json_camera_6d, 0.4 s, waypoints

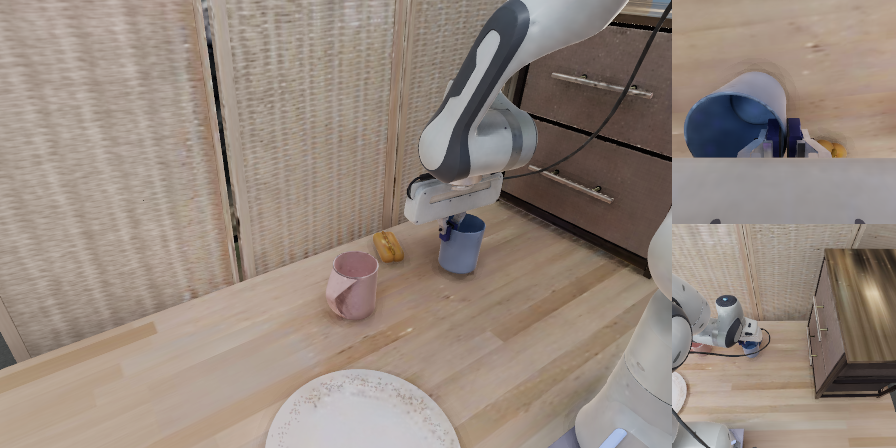R 221 18 873, 0 85 52, -89 24 -39, 5. Camera 567, 0 -85 -52
{"arm": {"position": [0.221, 0.018, 0.873], "rotation": [0.452, 0.466, -0.761, -0.892, 0.236, -0.385], "gripper": 0.005}}

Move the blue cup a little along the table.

{"arm": {"position": [0.217, 0.028, 0.876], "rotation": [0.437, 0.470, -0.767, -0.900, 0.235, -0.368], "gripper": 0.000}}
